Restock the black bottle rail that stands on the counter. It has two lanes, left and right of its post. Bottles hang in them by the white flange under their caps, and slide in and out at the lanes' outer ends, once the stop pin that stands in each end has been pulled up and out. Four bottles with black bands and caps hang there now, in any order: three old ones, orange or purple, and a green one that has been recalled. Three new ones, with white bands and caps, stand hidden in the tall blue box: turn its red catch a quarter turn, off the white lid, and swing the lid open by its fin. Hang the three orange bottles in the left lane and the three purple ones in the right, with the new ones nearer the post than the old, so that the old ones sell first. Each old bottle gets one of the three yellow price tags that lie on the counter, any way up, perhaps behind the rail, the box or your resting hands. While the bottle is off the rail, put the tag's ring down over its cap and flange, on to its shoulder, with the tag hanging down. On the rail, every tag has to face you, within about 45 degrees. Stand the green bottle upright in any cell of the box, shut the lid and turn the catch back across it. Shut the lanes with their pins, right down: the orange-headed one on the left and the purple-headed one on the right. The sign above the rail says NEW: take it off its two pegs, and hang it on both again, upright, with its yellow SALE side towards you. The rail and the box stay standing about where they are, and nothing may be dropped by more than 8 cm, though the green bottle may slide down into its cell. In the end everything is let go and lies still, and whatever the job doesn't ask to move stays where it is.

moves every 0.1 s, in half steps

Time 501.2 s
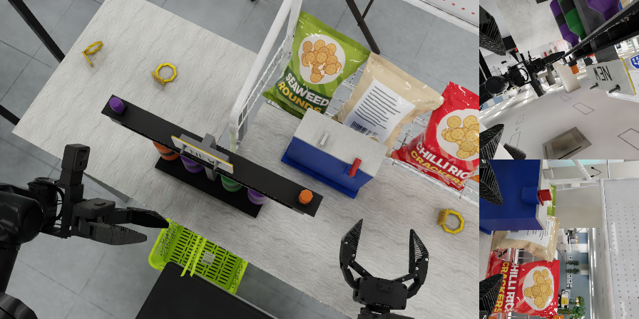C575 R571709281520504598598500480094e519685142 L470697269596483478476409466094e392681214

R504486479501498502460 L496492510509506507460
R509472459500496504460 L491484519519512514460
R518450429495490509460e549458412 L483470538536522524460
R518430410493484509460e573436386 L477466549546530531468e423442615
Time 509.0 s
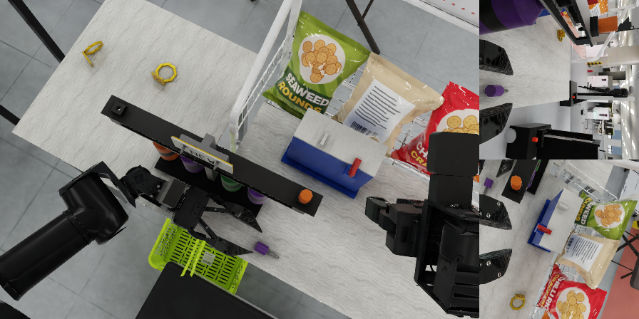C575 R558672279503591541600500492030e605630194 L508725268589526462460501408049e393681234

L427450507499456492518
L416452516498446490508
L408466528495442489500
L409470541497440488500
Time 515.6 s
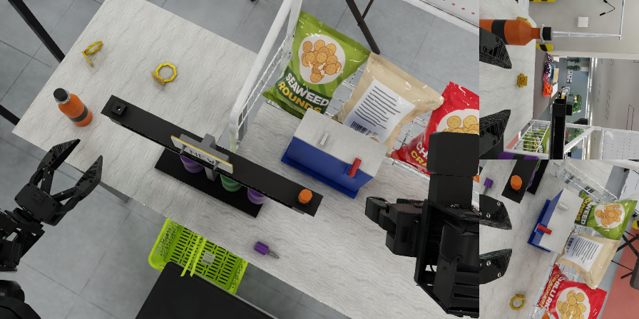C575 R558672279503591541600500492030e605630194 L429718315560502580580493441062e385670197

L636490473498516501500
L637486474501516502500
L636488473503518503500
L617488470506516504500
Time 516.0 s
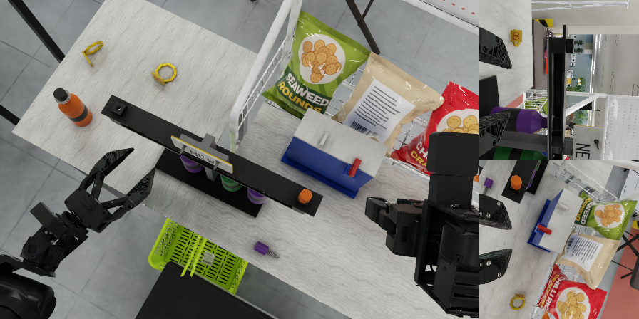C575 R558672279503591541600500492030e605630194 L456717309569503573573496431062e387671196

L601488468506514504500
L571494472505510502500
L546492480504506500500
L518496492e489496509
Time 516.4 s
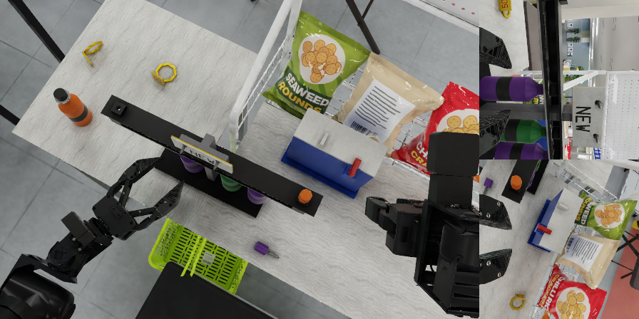C575 R558672279503591541600500492030e605630194 L469716304573502568568500427062e390673195

L506496498e485494511
hold
hold
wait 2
L511500515
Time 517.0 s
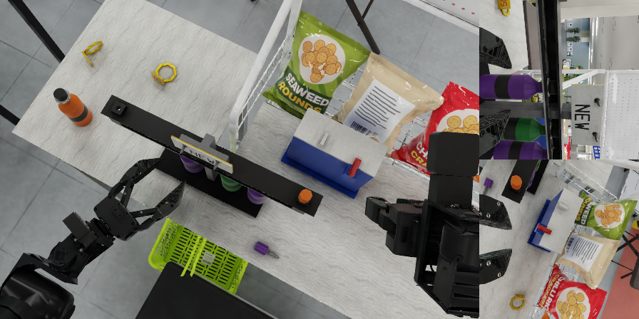C575 R558672279503591541600500492030e605630194 L470716305573502568568499427062e389673197

L523500527
L535498535
L539500536
L534498529e505516533
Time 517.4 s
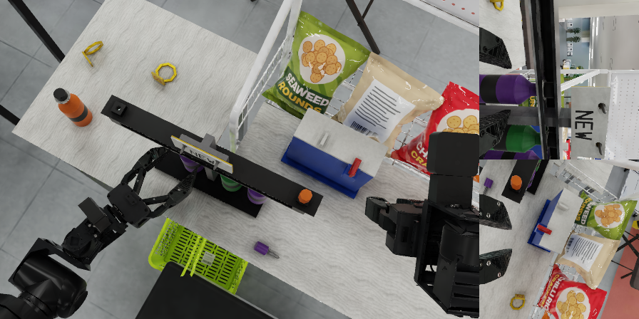C575 R558672279503591541600500492030e605630194 L476715311573502568568500427062e391677201

L524498520e499510529
L513502510501500502474
L506502504500500500474
L502502499500500500479
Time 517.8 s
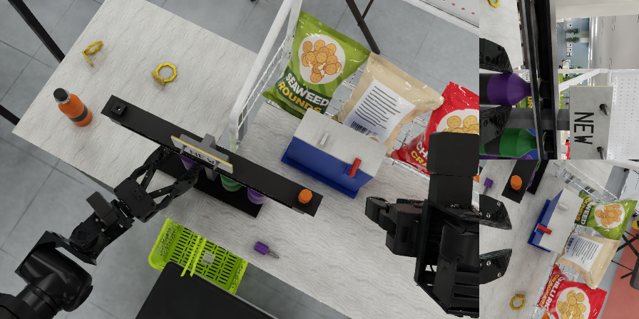C575 R558672279503591541600500492030e605630194 L478715313573502568568500427045e391678204

L502502499500500500491
L502502499500500500491
L502502499500500500491
L477500512
L454496524
L426498540
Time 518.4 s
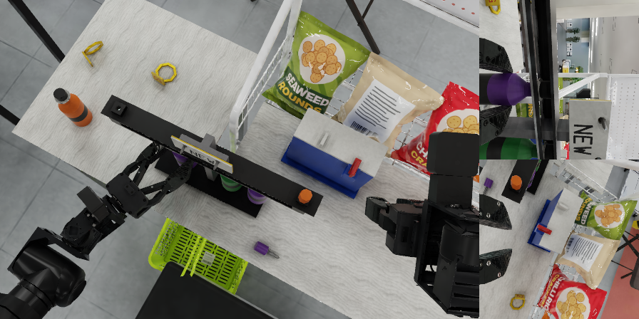C575 R558672279503591541600500492030e605630194 L473715316573502568568499427046e389677206

L416498542
L411498547
L413498546
L414498548
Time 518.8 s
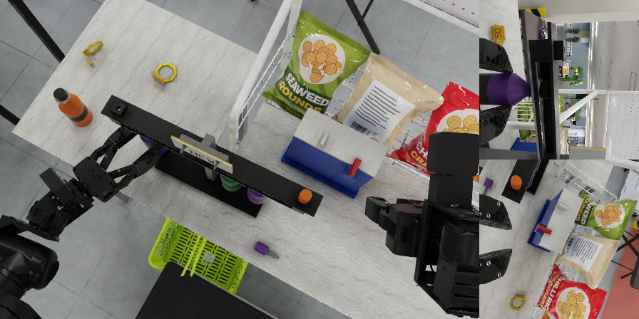C575 R558672279503591541600500492030e605630194 L456715324573502568568499427046e384675211

L412498548
L412498548e495500524
L412498548e499504524
L419498534
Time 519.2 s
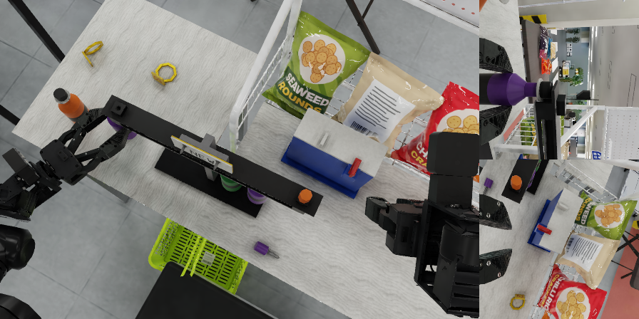C575 R558672279503591541600500492030e605630194 L439716332573502568568499427046e382674215

L425496519
L444490476
L455492441503502501490
L502496417500508500490
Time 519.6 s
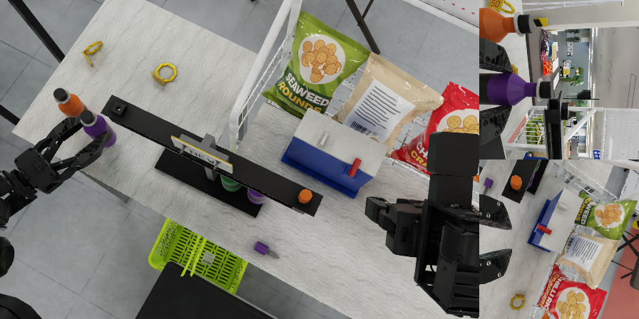C575 R558672279503591541600500492030e605630194 L429716325574503567567500426046e380671211

L538488416500510500490
L578482408502514499490e508484436
L596484403500514500490e517488434
L606480407499512498490
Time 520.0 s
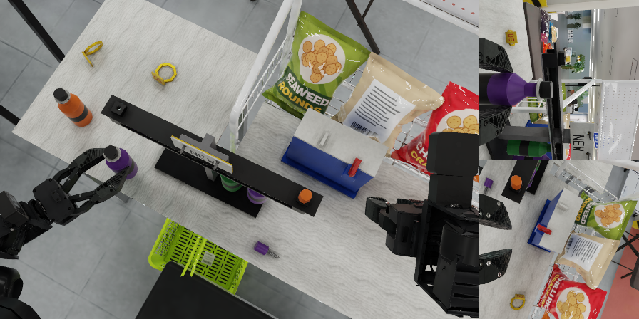C575 R558672279503591541600500492030e605630194 L445713307580503560560500420046e382668199

L609478410501512497490
L615480412501512497490
L617480418501510497490
L621480422501508497490
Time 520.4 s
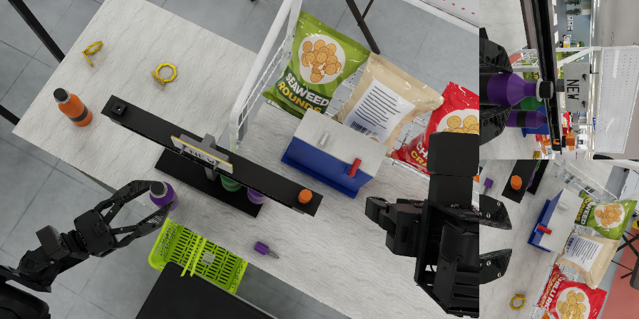C575 R558672279503591541600500492030e605630194 L469711289584503553553501416046e386666190

L624480428501508497490
L628480433500508496490e516508491
L630480438500508496490e512514503
L636482442501512497490
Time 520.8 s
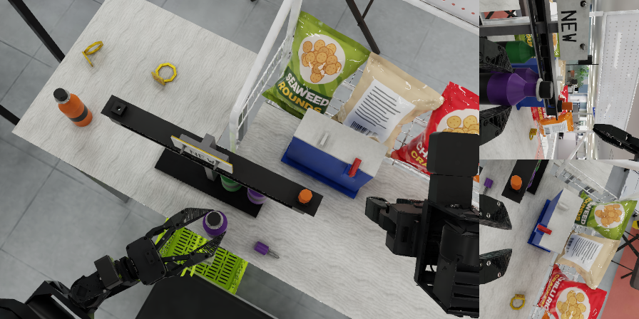C575 R558672279503591541600500492030e605630194 L495710275587504548548500413046e391669188

L637482450501512497490
L638482461500512496490e539546529
L639484465502512495490e537552545
L643492468503518497490
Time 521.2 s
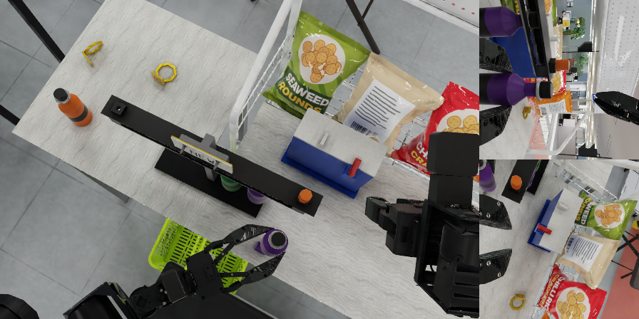C575 R558672279503591541600500492030e605630194 L523710267591504540540500409046e400678193

L643498474501520497490
L642496487503520497490e572560576
L640500492503522497490e573556595
L637508500503528497490
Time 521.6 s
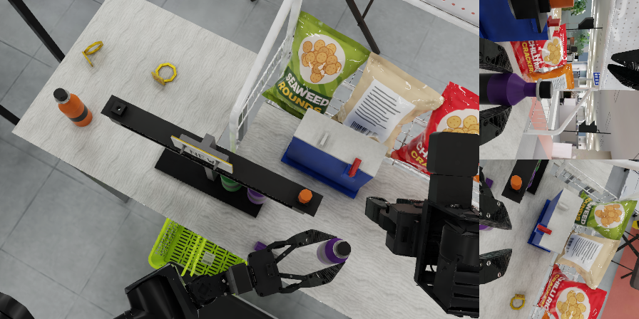C575 R558672279503591541600500492030e605630194 L552713263597503525525500403046e415689208

L637512505501532497490
L615512514501528497490e586524611
L594508517501524497490e573510610
L559518512504518498490
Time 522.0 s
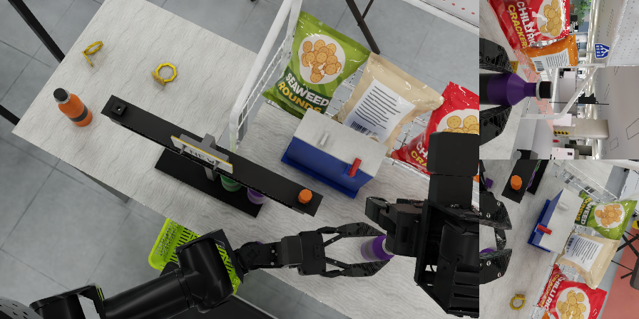C575 R558672279503591541600500492030e605630194 L573717265600502506506500400046e431693227

L536520508501510497490
L516526502
L507524501e506496541
L503512501e497496538
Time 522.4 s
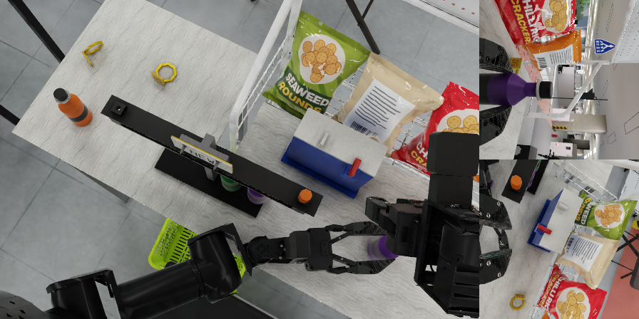C575 R558672279503591541600500492030e605630194 L576722265600502504504499400046e436693233

hold
hold
hold
hold
L498500501500500500522
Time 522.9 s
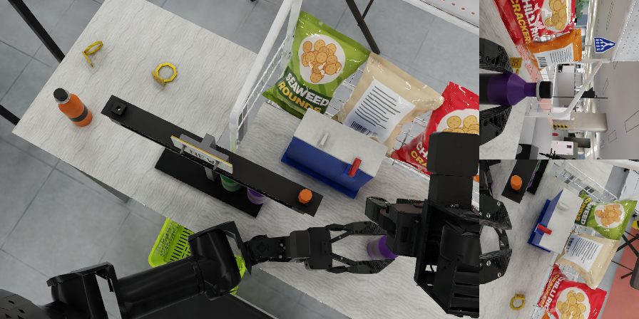C575 R558672279503591541600500492030e605630194 L576722265600502503503500400047e436693235

L498500501500500500522
R477502503496504502500 L476496499500500500519
R453504507492508501500e493472535 L454492498500500500509e442496522
R433518526499510492500e486466558 L416494501501494502500e402494516
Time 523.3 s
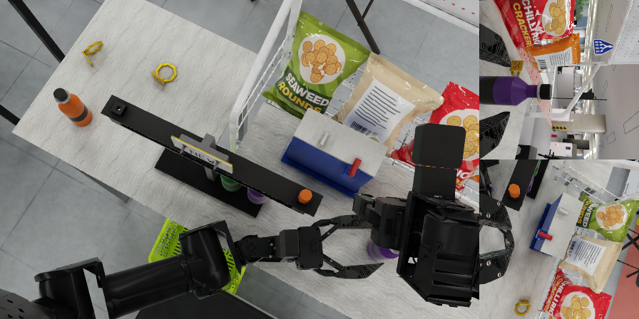C575 R553673281506592539599499487030e603628199 L569721266600501505505500400067e428692236

R436530544507514482500 L392492496502492506500
R459550552507506486500 L380494494499482507506
R488560559505498491500e480492541 L377492502497474508506
R524564557499492503500e495484513 L378494500498474510505
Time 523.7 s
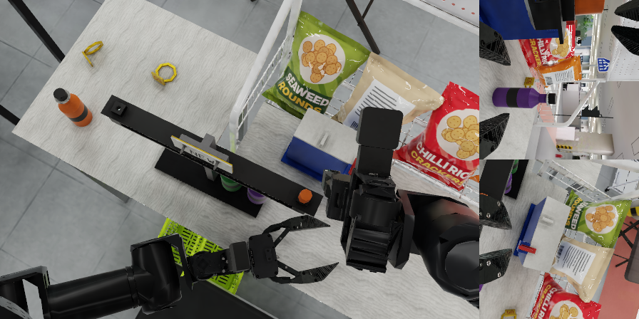C575 R546683293512589543599494485030e599625209 L546719267598506520520499402071e404688231

R544562553496484510500 L377494502498474510500
R551542537496490510500 L392494502499478507500e416456451
R536528519494494507500 L409496500499482507500e432458453
R517516508495496504500 L435498501498486505500
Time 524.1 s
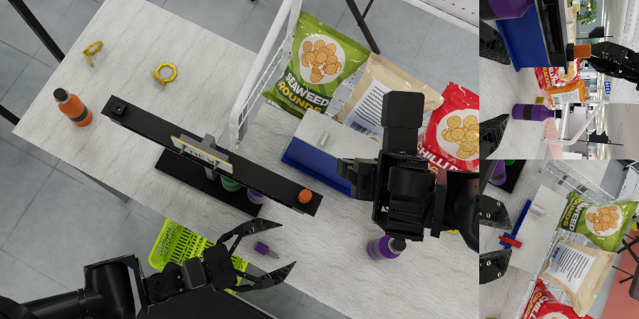C575 R553690300503591541600500493030e599624209 L525718268593511534534500406072e388679223

R506506504 L457498501500490504500
L478496500
L493498499
hold
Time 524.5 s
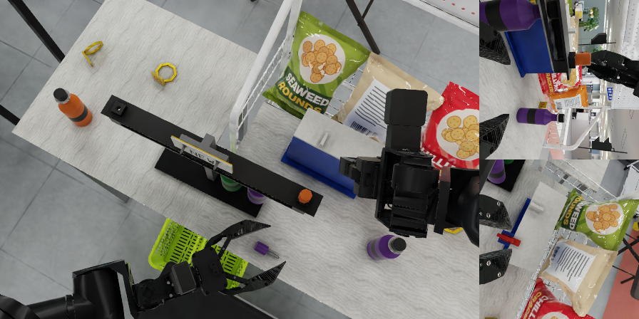C575 R554691300503591541600500493030e599625209 L521717268592513537538500407072e385677221

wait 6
R498520494
R498540490
R500544489500496500500
R499534494500492500500
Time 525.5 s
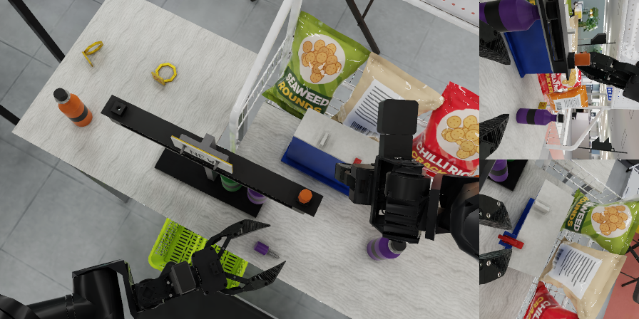C575 R553697299502591541600500496030e599627208 L521717268592513537538500407072e385677221

R501518497500472500484
R503508497500454500484
R510496502501450497488
R507492506502450499495
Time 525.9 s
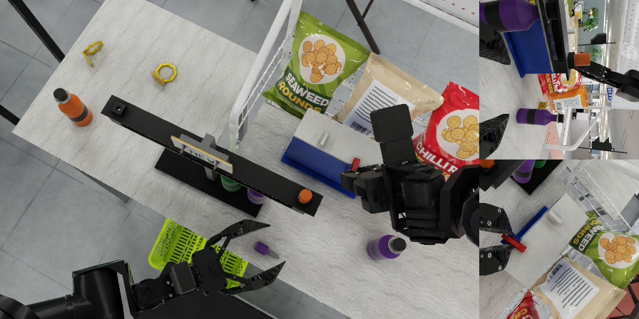C575 R553699298488591539596501529016e599625209 L521717268592513537538500407072e385677221

R503492507502454499500
R501492508502460499500
R501494506502460499500
R499494507504460498500
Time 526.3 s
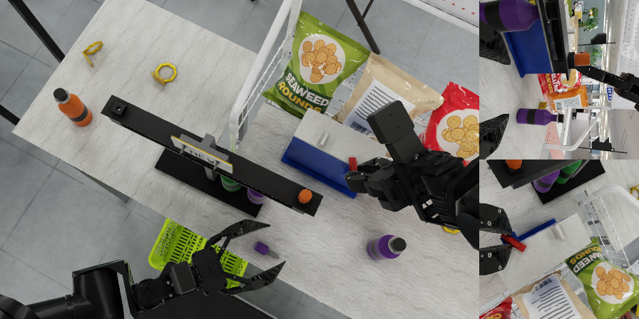C575 R553699298476592532582501557016e599623210 L521717268592513537538500407072e385677221

R500494504504456498500
R499496503502452499500
R502500499502448499493
R502502499501446497493
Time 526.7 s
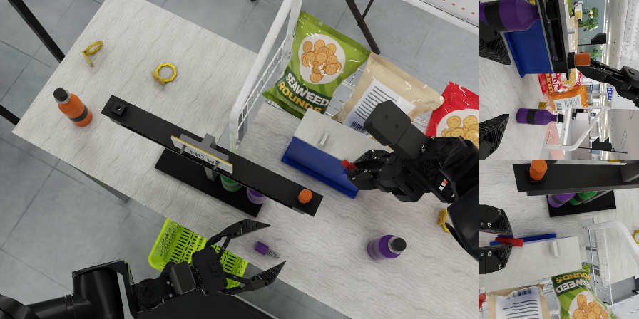C575 R552698299465591523556500583012e600618209 L521717268592513537538500407072e385677221

R506504498499462498495
R503504497499476498500e497504503
R503504497500488500500e500510500
hold
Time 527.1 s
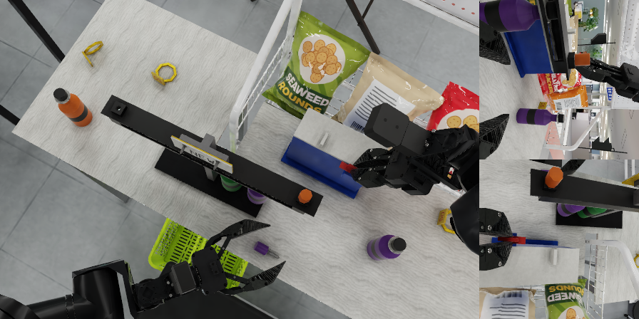C575 R553698299463591518542500591008e599617210 L521717268592513537538500407072e385677221

hold
hold
hold
R499500498500500500512
